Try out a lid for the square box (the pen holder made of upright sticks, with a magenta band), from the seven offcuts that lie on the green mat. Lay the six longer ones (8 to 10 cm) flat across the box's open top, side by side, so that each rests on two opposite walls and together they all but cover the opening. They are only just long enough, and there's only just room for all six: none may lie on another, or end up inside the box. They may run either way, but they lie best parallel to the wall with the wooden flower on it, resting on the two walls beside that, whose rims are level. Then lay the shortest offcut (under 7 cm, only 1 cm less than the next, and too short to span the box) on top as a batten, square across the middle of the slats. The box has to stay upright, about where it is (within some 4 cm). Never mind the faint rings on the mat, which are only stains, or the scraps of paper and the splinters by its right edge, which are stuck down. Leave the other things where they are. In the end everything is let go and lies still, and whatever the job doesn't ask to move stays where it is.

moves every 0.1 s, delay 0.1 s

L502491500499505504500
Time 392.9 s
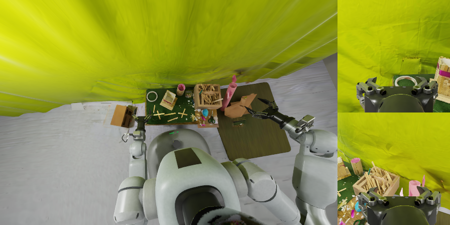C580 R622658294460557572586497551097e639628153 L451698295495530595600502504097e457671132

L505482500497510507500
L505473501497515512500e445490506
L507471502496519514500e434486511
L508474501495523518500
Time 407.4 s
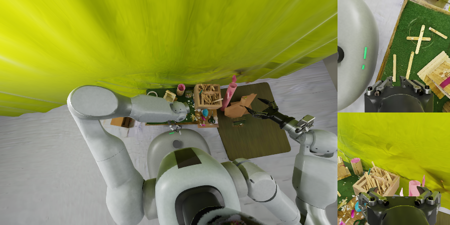C580 R622658294460557572586497551097e639628153 L512715272503600497465504594018e443577268

L498525504
L498514503
L500505501
hold
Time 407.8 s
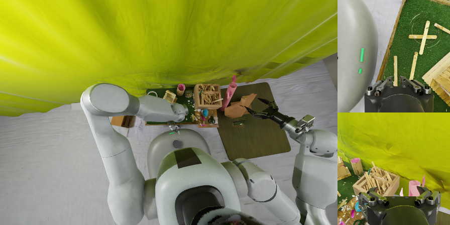C580 R622658294460557572586497551097e639628153 L511721273502600497465503594018e448580270

hold
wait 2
L497506498
L493513497
L492513496
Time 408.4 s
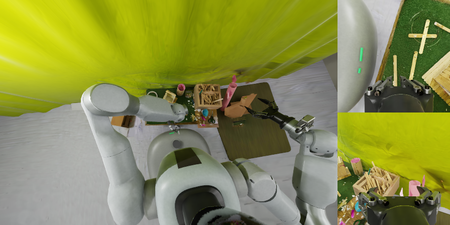C580 R622658294460557572586497551097e639628153 L510724272503600497466503594018e448581271

L495510497
L498506500e505500501
L498504501e505499501
L498502501
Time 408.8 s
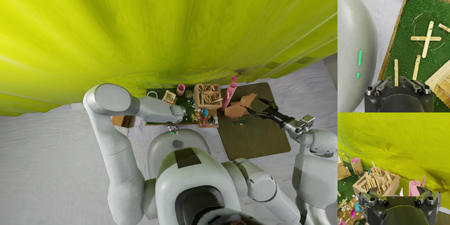C580 R622658294460557572586497551097e639628153 L509727272502600497466503594018e448582271

L499502501
L499502501500500500488
L499503501500500500488
L498503502501500501492
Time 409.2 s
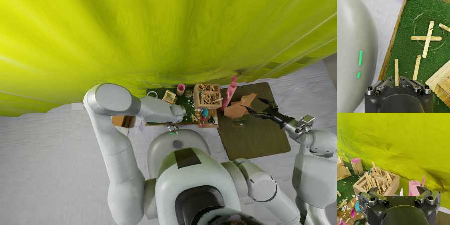C580 R622658294460557572586497551097e639628153 L509727271503600497466504594008e448582271

L498501502
L498501502
L498501502
L498501502
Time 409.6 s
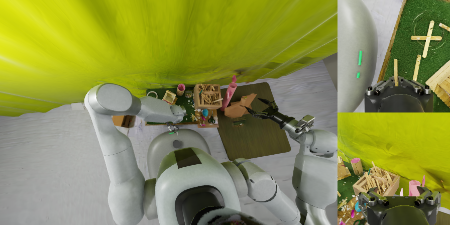C580 R622658294460557572586497551097e639628153 L509727271502600497466504594008e448580270

L498501502
L498501502
L498501502
L498501502
L498501502
L498501502
L498501502
L498501502
L498501502
L498501502
L497487503500501500500
L496472504501502500500
L496457509501513500500
L495451510500524500500
L491451519501530500500e501448474
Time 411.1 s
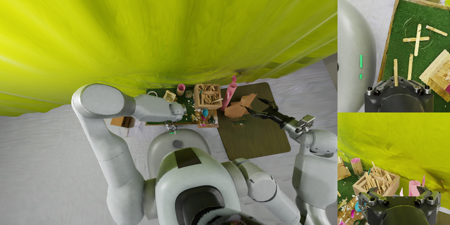C580 R622658294460557572586497551097e639628153 L507712274501600497484503599008e446570265

L489454521500534499500e507447472
L483461525501534501500
L481466528501531501500
L484475526501524501500
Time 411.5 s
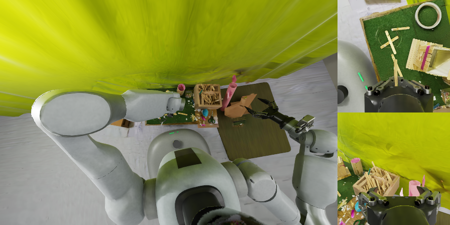C580 R622658294460557572586497551097e639628153 L502696283501600496534504594008e446555257

L485482526501517500500e480502494
L491492515500509500500e480509500
L500497506
L504499500
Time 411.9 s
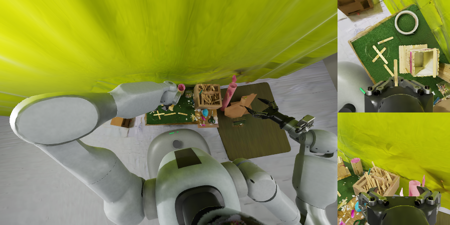C580 R622658294460557572586497551097e639628153 L497692289499600496548504588008e442553254

L502499500
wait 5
L502500512
L504500523
L505501538e498520515
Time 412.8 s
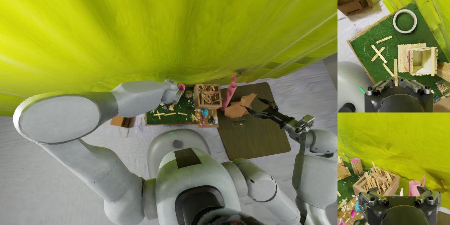C580 R622658294460557572586497551097e639628153 L499692293500600496549504587008e443556256

L505502544e497526518
L507504545
L507505545
L505508534e501525515
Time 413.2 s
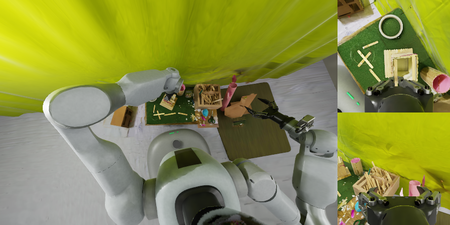C580 R622658294460557572586497551097e639628153 L501693309500600496549504587008e444564262

L502511525e495527512
L502510511
L501506505
L500503501
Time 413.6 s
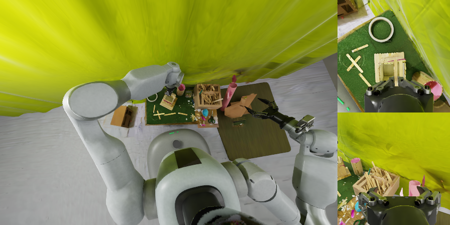C580 R622658294460557572586497551097e639628153 L501697315500600496548504588008e444571266

Le494507501
Le494506501
hold
hold
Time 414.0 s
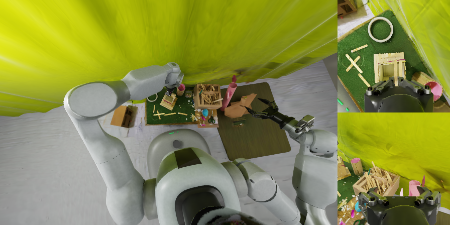C580 R622658294460557572586497551097e639628153 L501697315500600497548503587008e443572266

hold
hold
L500500500500500500506
L500500500500500500506
L500500500500500500505
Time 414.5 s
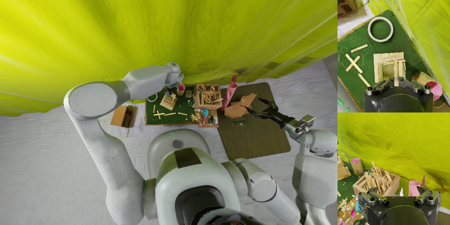C580 R622658294460557572586497551097e639628153 L501697315500600497548503587012e443572266

hold
hold
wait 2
L500495500
L500489500
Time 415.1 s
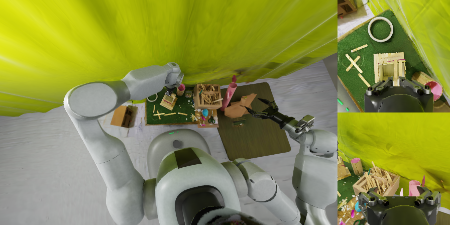C580 R622658294460557572586497551097e639628153 L501696315499600496548504588013e442572265

L499485489501492500507
L498486476501485500507e476497489
L496495460500482500505e471501489
L497504452499480499500
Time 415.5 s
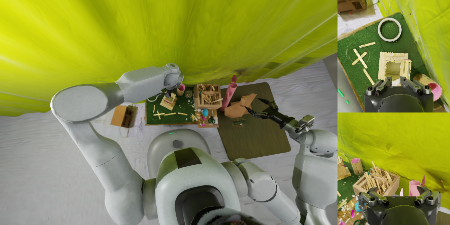C580 R622658294460557572586497551097e639628153 L500692307500600498530502595020e437570263

L496514447499479499500
L496521448499478499500e501482491
L495533451499480500500e518478498
L488539462500481503500
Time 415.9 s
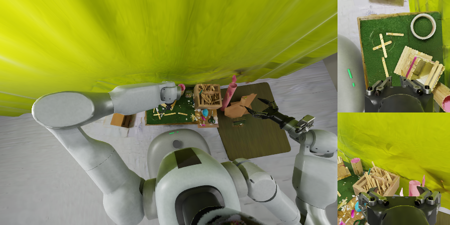C580 R622658294460557572586497551097e639628153 L500700289503600498498502600020e432571261

L489546471499487502500
L496547484499492501500e515520516
L498540494499496500500e524510515
L497531503
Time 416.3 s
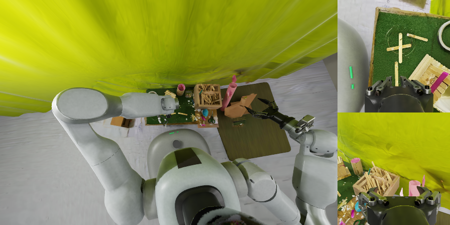C580 R622658294460557572586497551097e639628153 L499717281503600497485504599020e437574264

L496516505
L498506503e507500503
L499500503e506496501
L498500502
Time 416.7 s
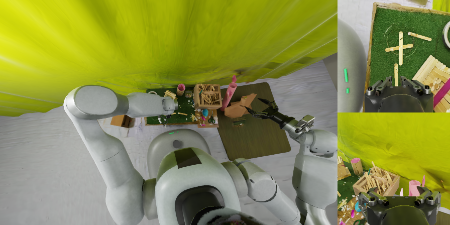C580 R622658294460557572586497551097e639628153 L498721282502600497485503599020e441576267

hold
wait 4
L500506500
L500513500
L499514500
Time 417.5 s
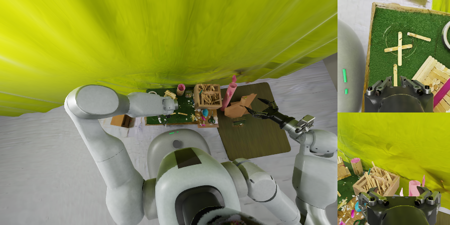C580 R622658294460557572586497551097e639628153 L498724282502600497484503599020e442576267

L499510501e511501504
L500506501e512497503
L499503501
L499502501
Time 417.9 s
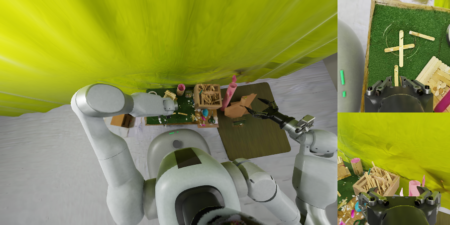C580 R622658294460557572586497551097e639628153 L498726282502600497484503599020e445577268

L499502501
L499503500500500501487
L500503500500500501487
L499502502500500500491
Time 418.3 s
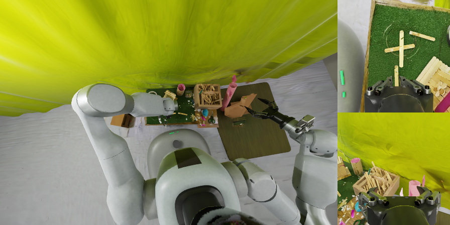C580 R622658294460557572586497551097e639628153 L498727281502600496484504599009e445577268

L499501503
L499484503501501500500
L499467503501503500500
L502449506501515500500
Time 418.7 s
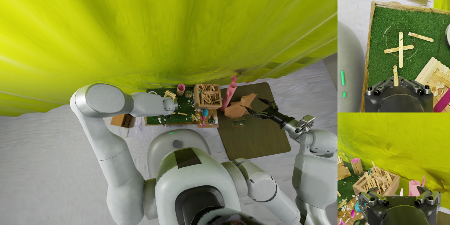C580 R622658294460557572586497551097e639628153 L497721282501600497486503599009e445571266

L503442506500525500500
L504443510500532499500
L502448512501535500500
L500461513501529501500e491482483
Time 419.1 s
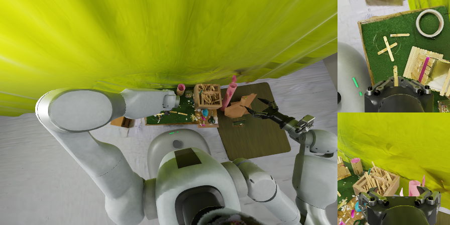C580 R622658294460557572586497551097e639628153 L498699286501600496530503595009e445556257

L501471514501523500500e484496491
L504485508500511498500
L503494504
L501499499
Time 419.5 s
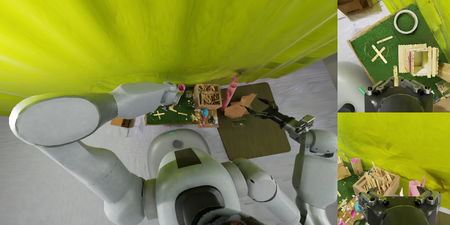C580 R622658294460557572586497551097e639628153 L497692289500600497548502588009e443553254

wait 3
L500499511
L498499522499501500500
L497501537e494520513
L495503543501501501500e492525516
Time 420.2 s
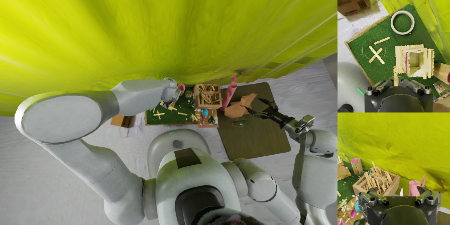C580 R622658294460557572586497551097e639628153 L497692296499600496549504587009e444555256

L498504544
L498504543501501499500
L497508533e498523513
L496512524e493525512
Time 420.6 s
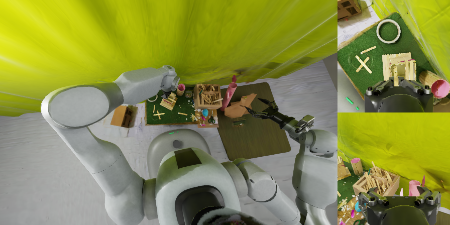C580 R622658294460557572586497551097e639628153 L495694312499600497550503586009e443563261

L501510510
L501506505
L500502502
L500501502e495507501
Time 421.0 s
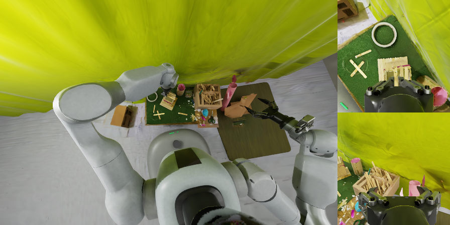C580 R622658294460557572586497551097e639628153 L495697314500600497550503587009e441569264

Le495506501
hold
hold
hold
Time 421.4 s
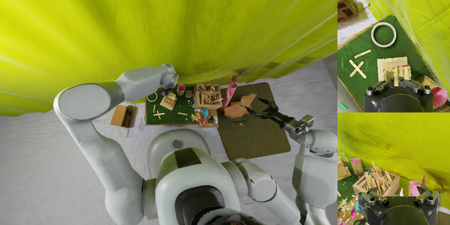C580 R622658294460557572586497551097e639628153 L495697314500600497550503587009e440570264

hold
L500500500500501500507
L500500500500501500507
L500500500500500500505
hold
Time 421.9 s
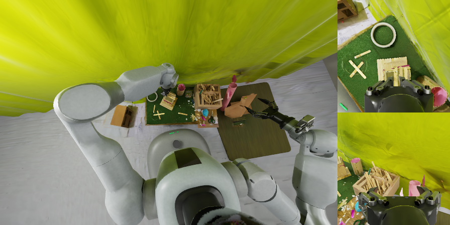C580 R622658294460557572586497551097e639628153 L495697314500600497550503586014e440570264

hold
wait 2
L500495500
L500489500
L496486489500493501505
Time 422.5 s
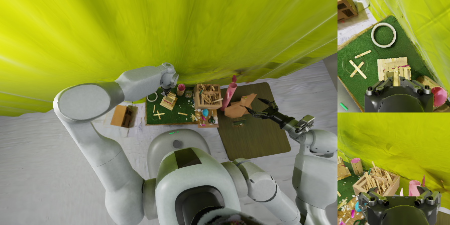C580 R622658294460557572586497551097e639628153 L495695314500600497550503586014e438569263

L492486476501486502505e478495488
L488495463501481502500e472498486
L488504455500478502500
L485515450499478503500
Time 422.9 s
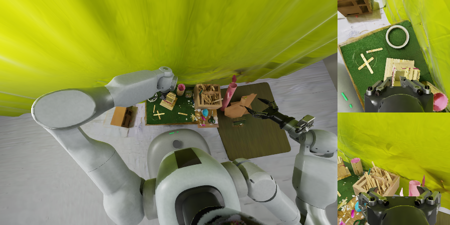C580 R622658294460557572586497551097e639628153 L490693303497600498524502597019e432567259

L485521450500478503500
L487532454499479503500e514485499
L485539461499481504500e526487507
L487545476499487504500
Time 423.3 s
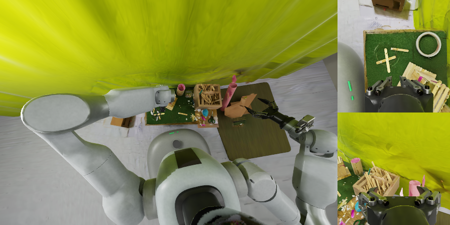C580 R622658294460557572586497551097e639628153 L487704286495600497492503600019e431568258

L492546485499492503500
L498540494499496501500e519518518
L500532500e527507515
L497516504
